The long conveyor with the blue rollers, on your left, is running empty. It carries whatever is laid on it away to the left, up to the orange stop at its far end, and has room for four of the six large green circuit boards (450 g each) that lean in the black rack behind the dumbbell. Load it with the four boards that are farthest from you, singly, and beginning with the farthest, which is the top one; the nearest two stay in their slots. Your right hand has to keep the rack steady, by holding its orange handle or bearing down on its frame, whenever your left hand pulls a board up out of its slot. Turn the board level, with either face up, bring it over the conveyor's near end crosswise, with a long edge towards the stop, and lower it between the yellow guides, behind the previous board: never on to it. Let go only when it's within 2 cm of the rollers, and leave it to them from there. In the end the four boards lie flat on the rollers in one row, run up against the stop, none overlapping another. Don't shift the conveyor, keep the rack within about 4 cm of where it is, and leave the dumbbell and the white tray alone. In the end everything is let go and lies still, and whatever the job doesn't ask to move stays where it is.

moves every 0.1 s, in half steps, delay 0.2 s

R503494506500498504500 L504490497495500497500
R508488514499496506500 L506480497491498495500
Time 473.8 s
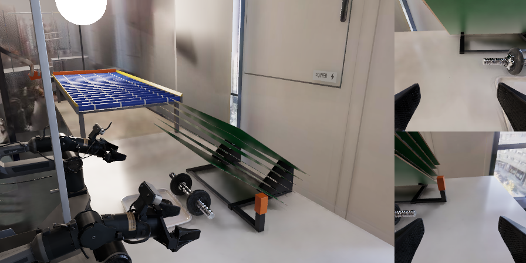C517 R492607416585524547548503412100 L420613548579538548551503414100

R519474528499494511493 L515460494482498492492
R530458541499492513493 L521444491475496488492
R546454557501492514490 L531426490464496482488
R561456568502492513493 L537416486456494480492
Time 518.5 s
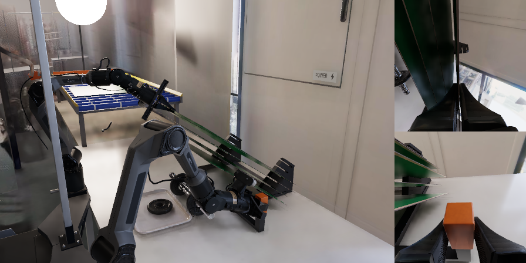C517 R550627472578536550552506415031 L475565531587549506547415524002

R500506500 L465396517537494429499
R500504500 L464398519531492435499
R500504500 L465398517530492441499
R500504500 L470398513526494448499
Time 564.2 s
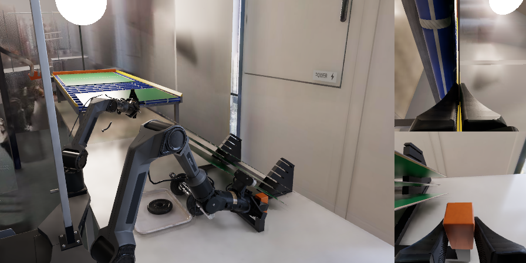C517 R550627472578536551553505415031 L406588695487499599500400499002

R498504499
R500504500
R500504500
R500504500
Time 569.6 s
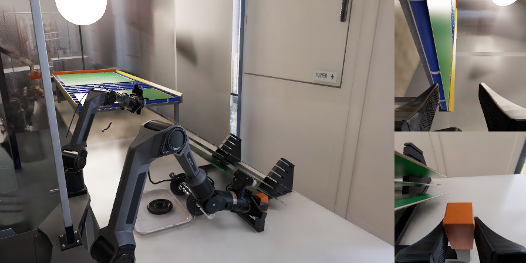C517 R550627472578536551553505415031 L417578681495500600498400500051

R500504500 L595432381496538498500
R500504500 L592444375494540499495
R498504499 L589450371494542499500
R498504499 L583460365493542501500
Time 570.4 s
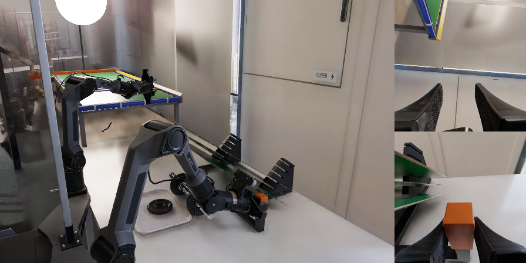C517 R550627472578536551553505415031 L447556637541505591494401508039

L563500348488544505500
R500504500 L558510345486546508495
R498504499 L552516344486546508500
R500504500 L546524342484546512495
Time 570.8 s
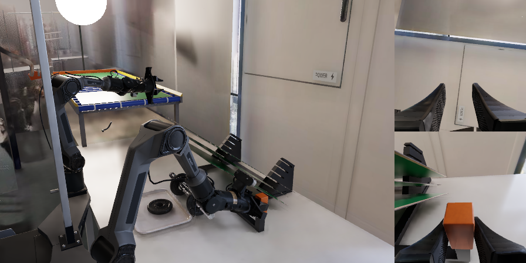C517 R550627472578536551553505415031 L457554614560510580497401515034

R500504500 L543530343486546513500
R500504500 L538536343484546516500
R500504500 L534542343483544518500
R500504500 L531546344482544520500
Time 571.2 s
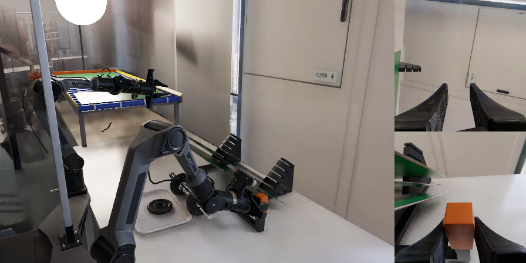C517 R550627472578536551553505415031 L464556587578519560507403523029

L528550344481544522500
R500504500 L528552346484544525500
L527552348484544525500
R498504499 L527548364487540525500
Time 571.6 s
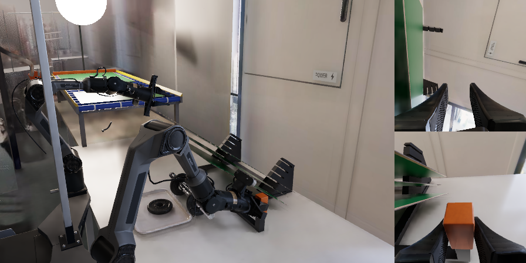C517 R550627472578536551553505415031 L469562560588533535523407529029

L526542378487536523500
L527530401492528518500
R500504500 L529528418495522518500
L526524444497514514500
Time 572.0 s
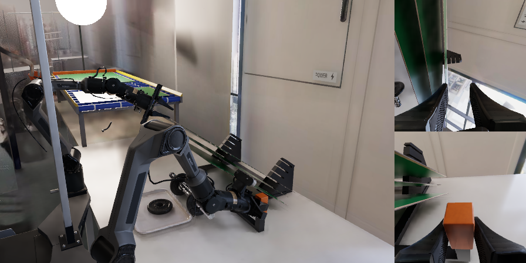C517 R550627472578536551553505415031 L473570534588547509543415529029

R500504500 L521518461497510510500
L515512481499506506500
L511508492
L510504499
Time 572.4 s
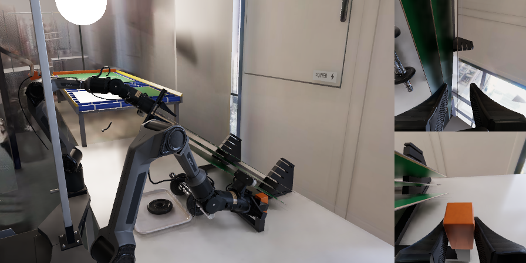C517 R550627472578536551553505415031 L475573526585553502550418528029

R500504500 L509504500
L509504500
L509504500
L507504499
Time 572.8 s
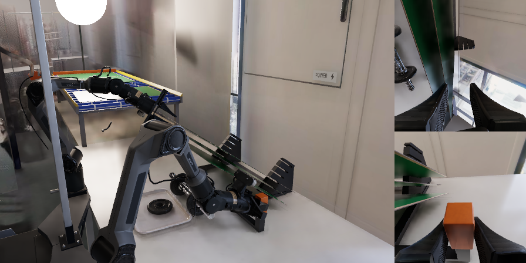C517 R550627472578536551553505415031 L476573526585553501551418527029

R500504500 L504502500
hold
R500504500
R498504499
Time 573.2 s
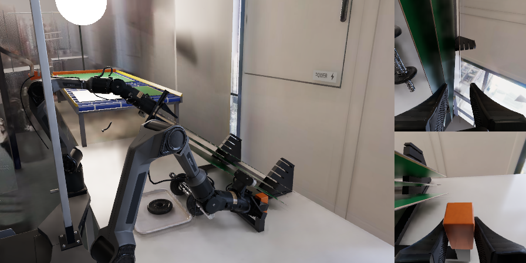C517 R550627472578536551553505415031 L476573526584554501551419527029

hold
hold
R500504500
hold
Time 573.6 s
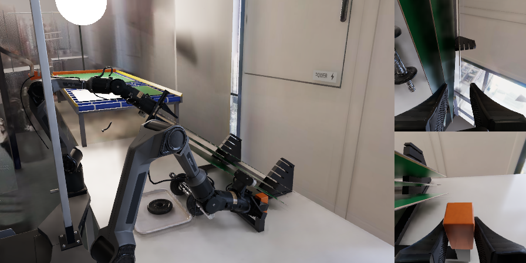C517 R550627472578536551553505415031 L477573526584554501552419527029

hold
R500504500
R500504500
R500504500
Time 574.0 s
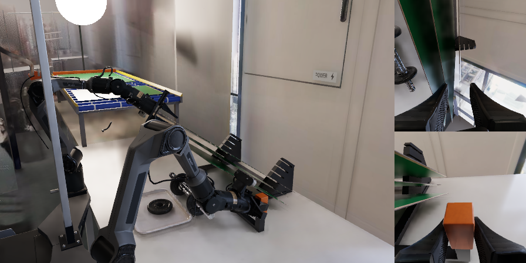C517 R550627472578536551553505415031 L477573526584554501551419527029

hold
R500504500 L509506505501500498495
R500504500 L519512511501500498495
R500504500 L533524518498500499494
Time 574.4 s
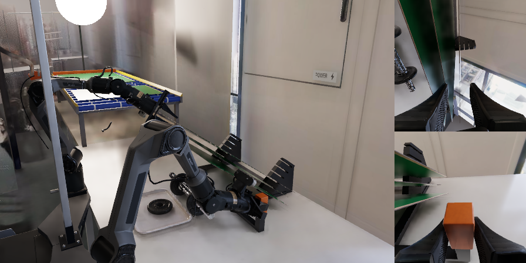C517 R550627472578536551553505415031 L477573526584554501551418527027

L541534525
L544536529498500499493
L544534529501500498494
L540526527501498498493
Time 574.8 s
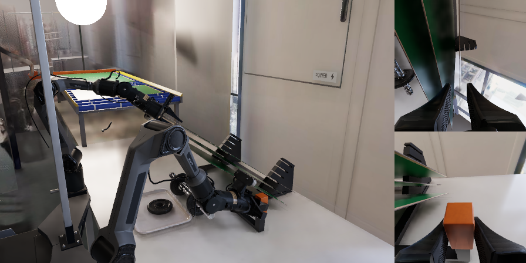C517 R550627472578536551553505415031 L483579528584554499552419527018

R500504500 L535522524501498498495
R500504500 L528516520
L523512517
R500504500 L514506512500498500489
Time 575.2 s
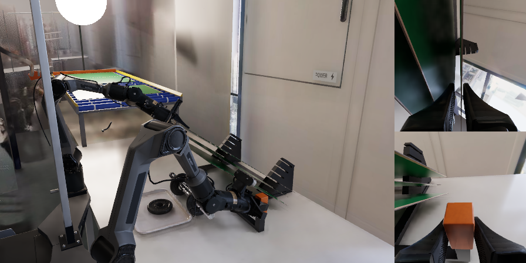C517 R550627472578536551553505415031 L489583531584553499552419527011

L506500510500498500489
R500504500 L499502506
R500504500 L499502506
L499502506
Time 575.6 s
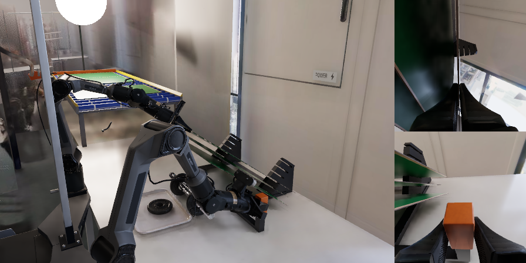C517 R550627472578536551553505415031 L491584532585553500551418527002

L499502506
L499502506
L499502506
L500502504
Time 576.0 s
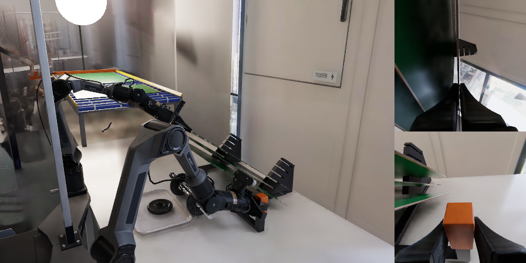C517 R550627472578536551553505415031 L491584532585553500551418527002

L500502504
L500502504
L500502504
L500502504
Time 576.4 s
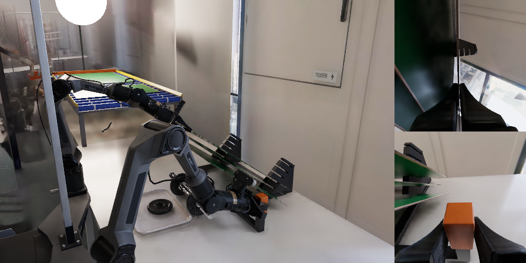C517 R550627472578536551553505415031 L491584532585553499551418527002

L500502504
L498502504
hold
hold
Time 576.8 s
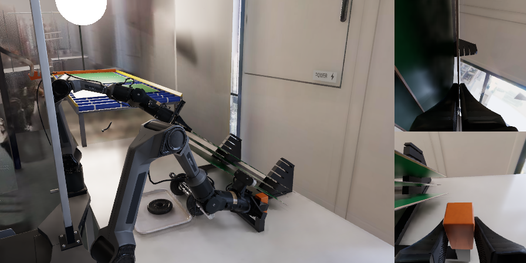C517 R550627472578536551553505415031 L491584532585553499551418527002

hold
hold
hold
hold
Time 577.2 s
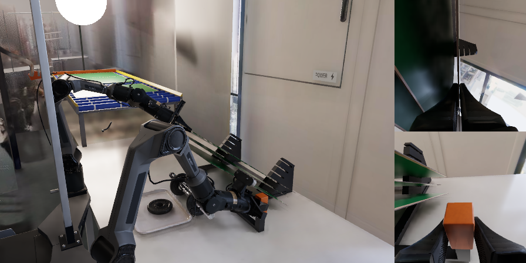C517 R550627472578536551553505415031 L491584532585553499551418527002

L503492504
L506484506
L496472500
L484464491502500496499
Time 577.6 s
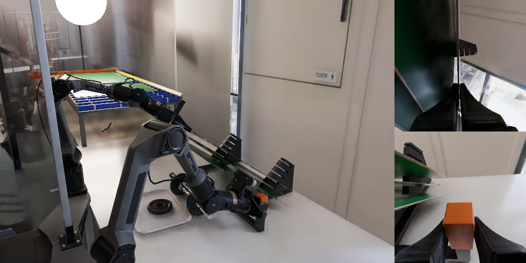C517 R550627472578536551553505415031 L491584532585553500551419527002

L473456483
L463448473501504494499
L449438460499504493499
L440430451499506493499
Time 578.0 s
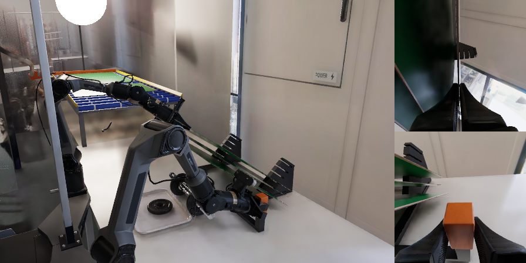C517 R550627472578536551553505415031 L489582534584555502552419528002

L430418441499506493499
L422410434499506493499
L425412433502508483499
L429416438506512476499
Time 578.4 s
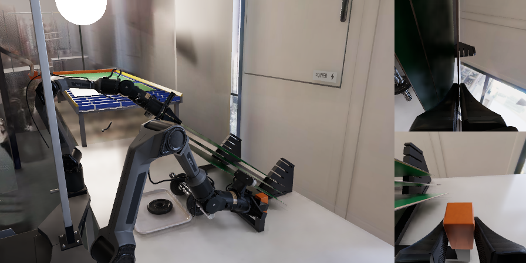C517 R550627472578536551553505415031 L480575531583555504552419528002

L445424454517514461499
L462414470522514444499
L473410483527512435499
L478402495531510428499
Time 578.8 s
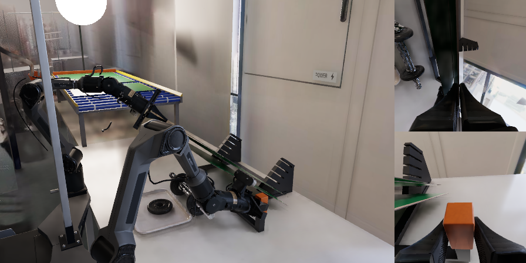C517 R550627472578536551553505415031 L467573525585553503550418526002

L477396501533506427499
L473396508533502427499
L474398511529498434499
L474400511527496439499
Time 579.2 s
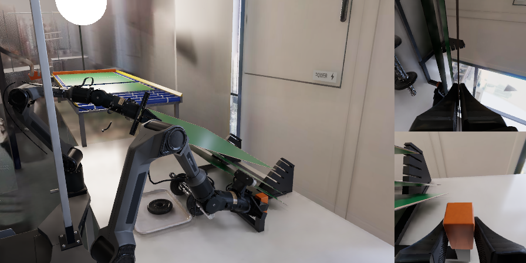C517 R550627472578536551553505415031 L463573526593536506535408515002

L477402505524498447499
L480402503522498453499
L488402498516500459499
L491404495514500462499
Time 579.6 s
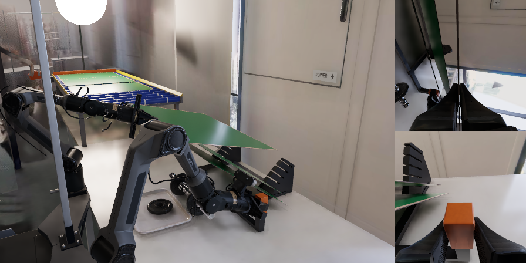C517 R550627472578536551553505415031 L460573529597522511521403508002

L492404493512502466499
L493406492512502466499
L493406492511502467499
L493406492511502467499
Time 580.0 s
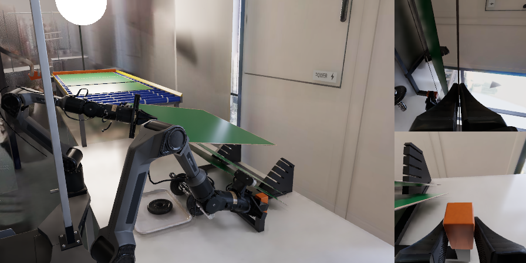C517 R550627472578536551553505415031 L460573530597519512519402506002

L495414493510502469499
L497430494507500474499
L497454496504500484499
L499480497502500492499
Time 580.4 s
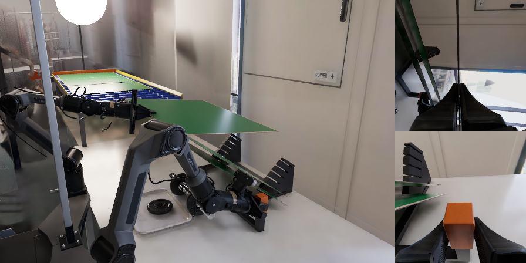C517 R550627472578536551553505415031 L459565530599510512510400502002

hold
L503510499
L503512499
L502512501
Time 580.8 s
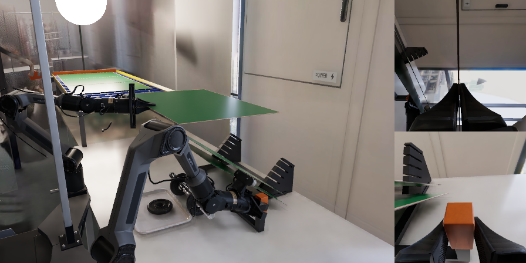C517 R550627472578536551553505415031 L459559529599502512502400501002

L502510501
L502508501
L502506501
L502506501
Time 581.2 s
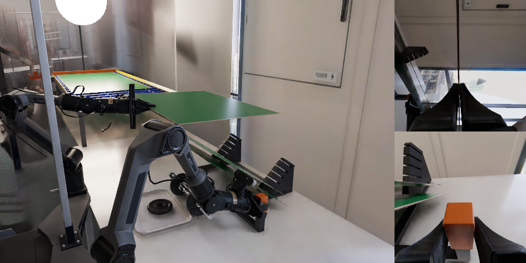C517 R550627472578536551553505415031 L459560529599503512503400502002

L502504501
hold
hold
R498504499
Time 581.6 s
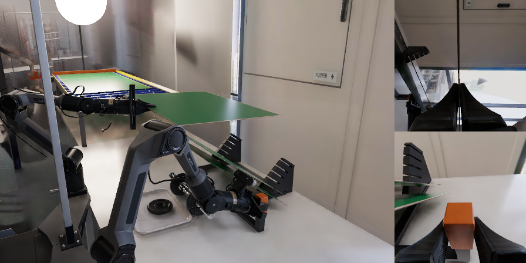C517 R550627472578536551553505415031 L459561529599503512503400501002

hold
hold
hold
hold
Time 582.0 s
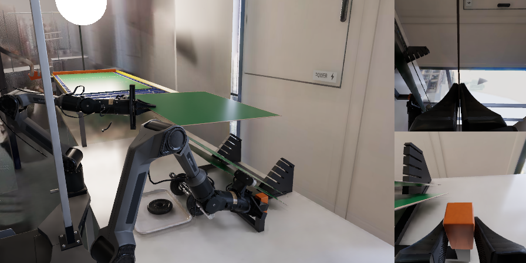C517 R550627472578536551553505415031 L459561529599504512503400501002

hold
hold
hold
hold
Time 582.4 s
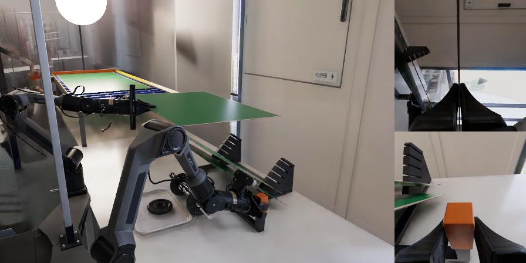C517 R550627472578536551553505415031 L459561529599504512504400501002

hold
R500504500501500503514 L504496514500494500499
R500504500501500503509 L507494529500490500499
R498504499501502503532 L512488557500480500499
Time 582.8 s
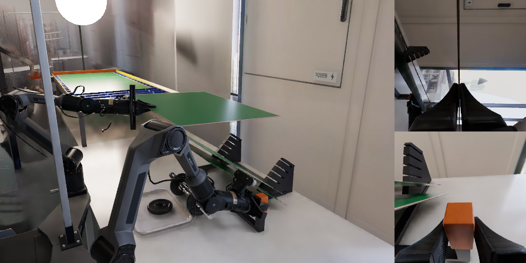C517 R550627472578536551553505415032 L459561529599504512504400501002

R498498499498500499524 L517482578499472497499
R500494500497500496518 L517476605500464496499
R500494500497500496506 L518472624501458494499
R487488491 L513468646499452493499
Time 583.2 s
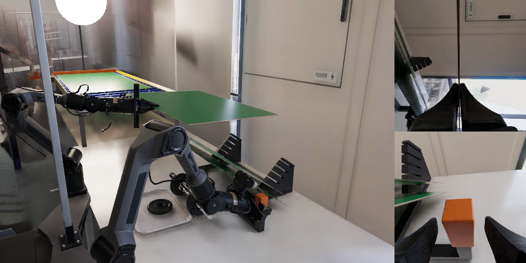C517 R550628472577538551552508415064 L462561538597506522506400501002

R475484484 L506464659502450492499
R455476470 L498464666502448492499
R442468461 L491468666504448493499
R436464458 L483472664503450495499
